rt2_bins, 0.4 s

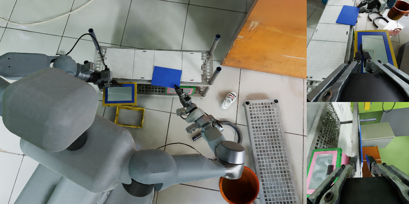R 467 -139 255, 47 88 -3, 2 2 100, 26. L 324 115 317, 32 -59 -74, -88 -48 0, 5. Camera 1 -248 1521, 26 13 -96, 46 -89 0

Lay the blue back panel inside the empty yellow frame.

0 130 130 129 131 126 130 210 73 144 86 129 129 116 255
